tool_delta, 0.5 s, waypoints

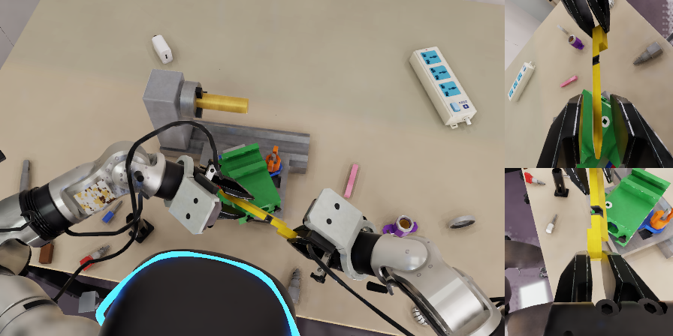R 61 552 178, -69 62 37, 50 4 87, 12. L -14 544 225, 83 55 -7, -45 60 -67, 25. Camera 710, 0 89 46, 100 0 0

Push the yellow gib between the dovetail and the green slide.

R500500500500500501488 L502499509500500501496
